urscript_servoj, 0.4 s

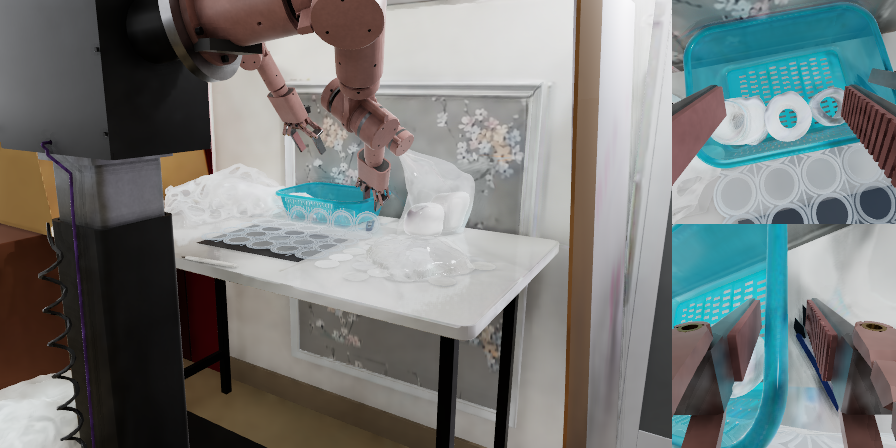R joints -41 108 132 -32 0 33 -6, 687 -57 64, 61 38 -69, 0 -88 -48, 30. L joints -150 -101 135 -58 -12 78 -51, 646 108 198, 56 -10 -82, -19 -98 -1, 73. Camera -573 -794 358, 80 55 -24, 56 -83 -1
servoj([-0.7129, 1.8928, 2.2975, -0.5618, 0.0038, 0.5696, -0.1011]) # right
rq_move(161) # right
servoj([-2.6093, -1.7670, 2.3511, -1.0188, -0.2077, 1.3661, -0.8872]) # left
rq_move(28) # left

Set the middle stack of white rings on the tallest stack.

servoj([-0.7117, 1.8927, 2.2964, -0.5616, 0.0077, 0.5695, -0.1090]) # right
rq_move(255) # right
rq_move(31) # left
